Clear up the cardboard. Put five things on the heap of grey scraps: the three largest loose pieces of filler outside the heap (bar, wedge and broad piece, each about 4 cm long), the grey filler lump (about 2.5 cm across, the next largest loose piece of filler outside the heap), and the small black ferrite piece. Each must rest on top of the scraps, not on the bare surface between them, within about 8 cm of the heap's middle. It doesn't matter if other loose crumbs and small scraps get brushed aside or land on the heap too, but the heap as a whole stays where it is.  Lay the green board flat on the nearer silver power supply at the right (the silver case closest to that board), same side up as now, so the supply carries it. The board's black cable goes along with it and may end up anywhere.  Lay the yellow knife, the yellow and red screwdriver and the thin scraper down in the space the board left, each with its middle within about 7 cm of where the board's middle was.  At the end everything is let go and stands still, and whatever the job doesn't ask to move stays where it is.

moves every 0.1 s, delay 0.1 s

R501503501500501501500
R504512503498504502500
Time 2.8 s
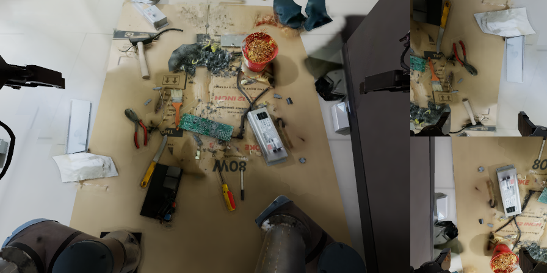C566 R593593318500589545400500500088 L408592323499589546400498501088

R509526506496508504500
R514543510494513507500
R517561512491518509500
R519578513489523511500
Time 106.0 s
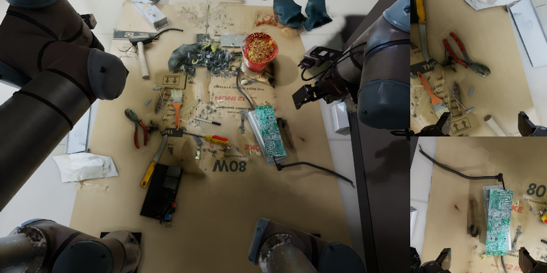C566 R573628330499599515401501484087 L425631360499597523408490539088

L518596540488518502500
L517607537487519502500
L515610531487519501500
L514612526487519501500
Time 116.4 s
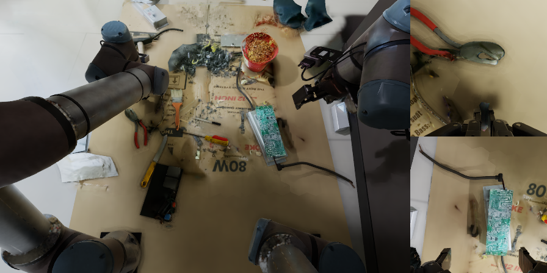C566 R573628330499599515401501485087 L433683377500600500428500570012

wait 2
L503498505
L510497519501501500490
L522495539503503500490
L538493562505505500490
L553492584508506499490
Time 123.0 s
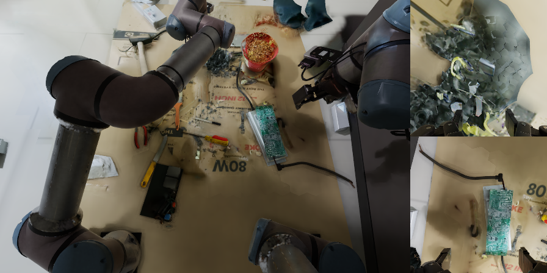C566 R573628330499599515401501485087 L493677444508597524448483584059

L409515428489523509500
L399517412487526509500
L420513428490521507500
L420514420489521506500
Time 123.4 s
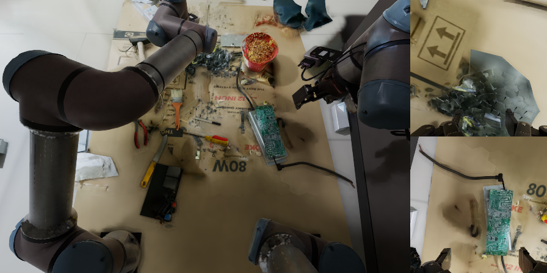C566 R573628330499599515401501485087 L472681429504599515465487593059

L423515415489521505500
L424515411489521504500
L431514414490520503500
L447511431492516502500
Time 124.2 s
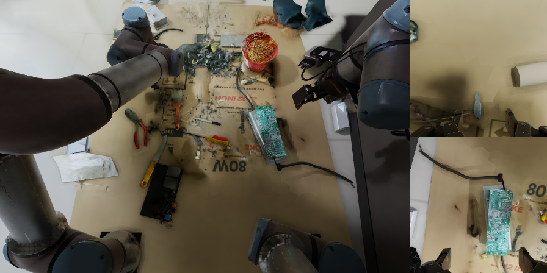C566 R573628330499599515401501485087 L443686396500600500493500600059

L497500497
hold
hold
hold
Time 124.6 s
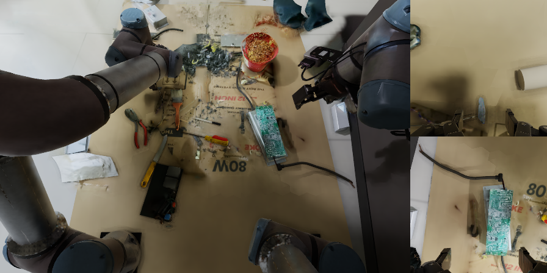C566 R573628330499599515401501485087 L442687395500600500493500600059

hold
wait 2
L498504500501501500481
L496508499501502500481
L496513499501502500471
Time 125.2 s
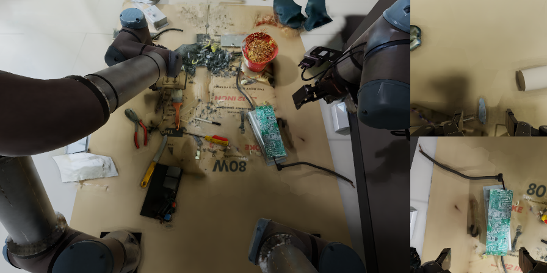C566 R573628330499599515401501485087 L442687395500600500494500600059

L496517499500502500472
L497518499500501500485
L498520499499500500490
L499517499
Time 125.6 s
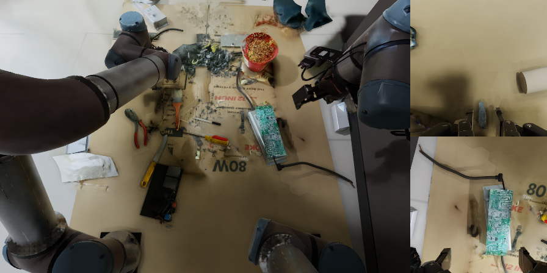C566 R573628330499599515401501485087 L441689395500600500495500600031

L500515499
L500511499
L500509499
L500507499500500500470
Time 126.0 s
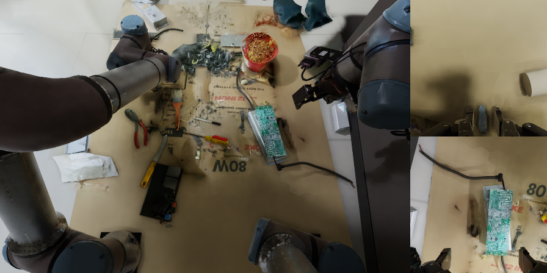C566 R573628330499599515401501485087 L441692395500600500495500600030

L500506499500500500470
L500505500500500500470
L500504500
L500503500500500500484
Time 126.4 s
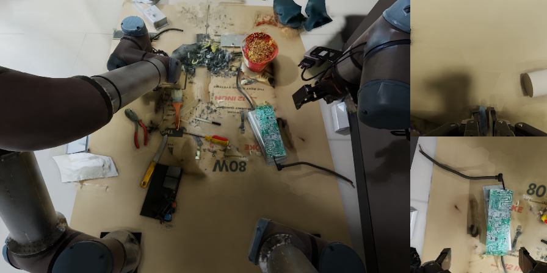C566 R573628330499599515401501485087 L441693395500600500495500600012

L500502499500500500493
L500502500500500500493
L500502499500500500493
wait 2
L500500500
hold
L499495498
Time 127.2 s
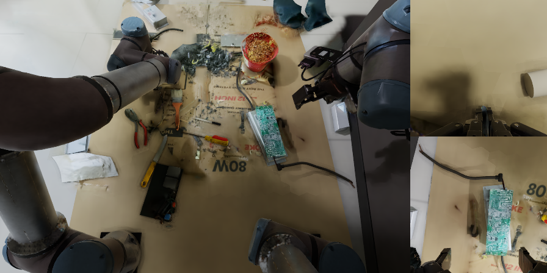C566 R573628330499599515401501485087 L441693395500600500495500600008

L499491496
L498486494
L499486495
L499487497
L500491498
L500489501
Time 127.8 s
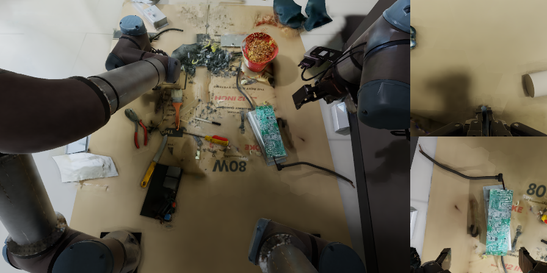C566 R573628330499599515401501485087 L440691394500600500495500600008

L501486503
L501475503
L501463504
L501467503
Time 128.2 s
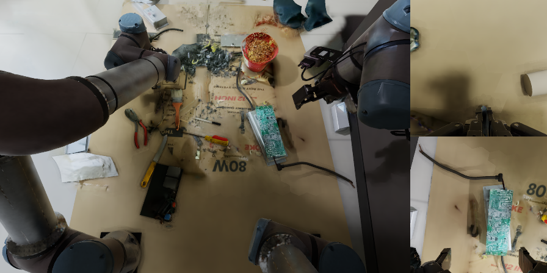C566 R573628330499599515401501485087 L440689394500600500495500600008

L501474502
L501483501
L500489501
L500493501
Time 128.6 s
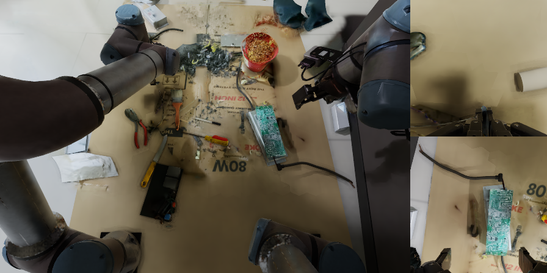C566 R573628330499599515401501485087 L441683394500600500495500600008

L500497501
hold
hold
L500503500
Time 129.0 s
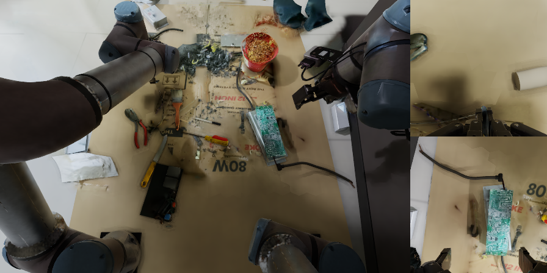C566 R573628330499599515401501485087 L441681394500600500495500600008

L500503500
L500503500
L500503499
L500503499
L500503499
L500502499
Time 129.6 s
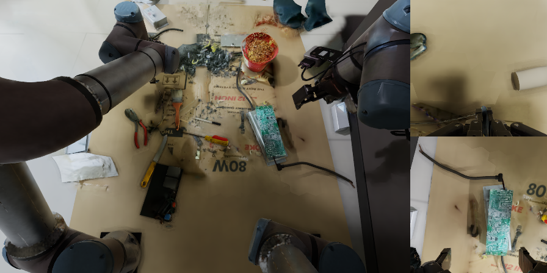C566 R573628330499599515401501485087 L441681394500600501495499600008

hold
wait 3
L503499505
L512498520502498500493
L525496541504496499493
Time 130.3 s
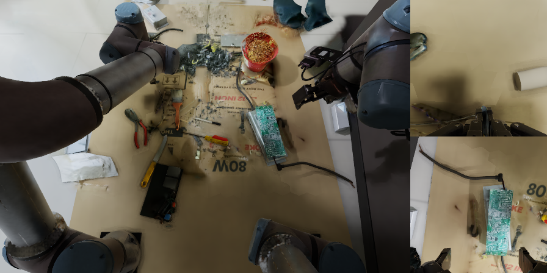C566 R573628330499599515401501485087 L441682394500600500495500600008

L541495565506494499493
L556495584508492498493
L570496597510490497493
L579497603511489497493
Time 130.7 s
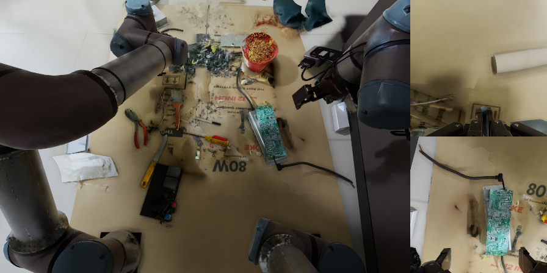C566 R573628330499599515401501485087 L450681408501600504490496599008

L563498580509491497493
L565500576508491497493
L565502570508491496493
L566503566508491496493
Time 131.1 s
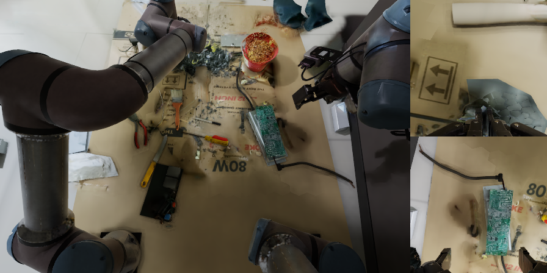C566 R573628330499599515401501485087 L467680429503599512482488598008

L561504557507492496493
L548503543506493497493
L532502528504495498493
L519501516502497498493
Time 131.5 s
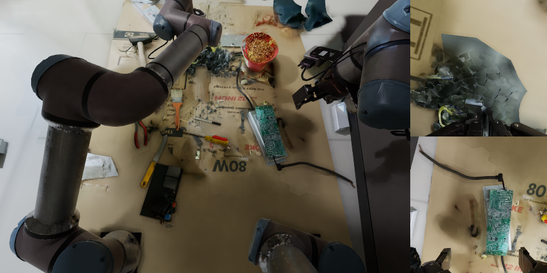C566 R573628330499599515401501485087 L481681443505598518475484595008

L510500509
L505500505
L503499503
L501499501
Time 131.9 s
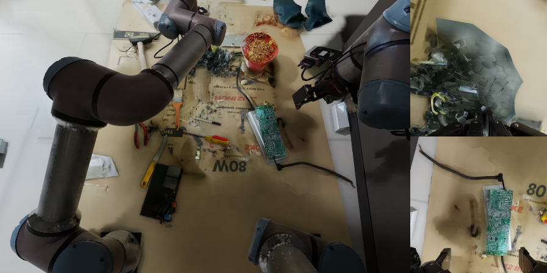C566 R573628330499599515401501485087 L485682445506598519473483595008

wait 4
L500502500
L500504500
L500507500
L500510500
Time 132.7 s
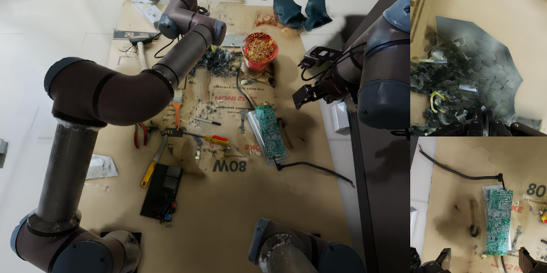C566 R573628330499599515401501485087 L485682446506598520473483595008

L499512500
L499512500
L499510500500500501515
L499507500500500501515
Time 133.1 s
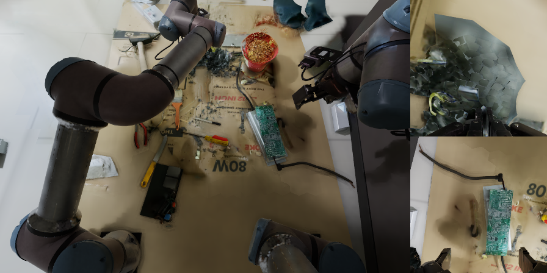C566 R573628330499599515401501485087 L485684446506598520473483595008

L499505500500500501515
L500503500500500500515
L500502500500500500505
hold
